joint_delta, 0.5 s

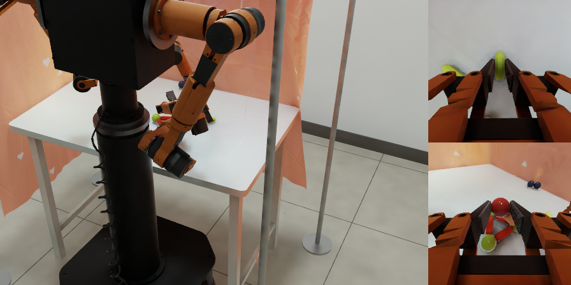R joints 84 -113 -91 -79 42 44 -90, 377 96 88, 56 69 -46, 80 -59 8, 34. L joints -105 -106 146 -77 0 77 -9, 478 -29 23, 25 -28 -93, -75 -67 0, 17. Camera -1054 -867 1056, 74 39 -55, 47 -88 0

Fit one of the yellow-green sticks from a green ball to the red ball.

R500500500500500500500495 L500503502464498533499495
